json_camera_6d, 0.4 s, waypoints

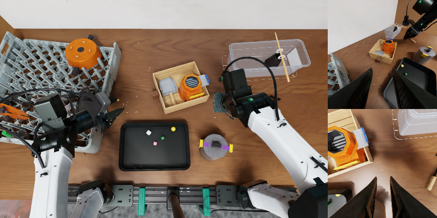R 220 -29 722, 4 -11 99, 100 2 -4, 26. L -147 -11 621, 74 -41 54, 61 74 -27, 39. Camera 789, 0 -33 -94
{"right": {"position": [0.220, -0.029, 0.722], "rotation": [0.016, -0.994, -0.110, 0.999, 0.021, -0.040], "gripper": 0.026}, "left": {"position": [-0.147, -0.011, 0.621], "rotation": [0.287, -0.532, -0.796, 0.614, 0.741, -0.274], "gripper": 0.039}}

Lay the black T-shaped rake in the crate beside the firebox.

{"right": {"position": [0.371, 0.018, 0.714], "rotation": [0.251, -0.933, -0.259, 0.951, 0.287, -0.112], "gripper": 0.026}, "left": {"position": [-0.147, -0.012, 0.620], "rotation": [0.288, -0.531, -0.797, 0.614, 0.741, -0.272], "gripper": 0.040}}
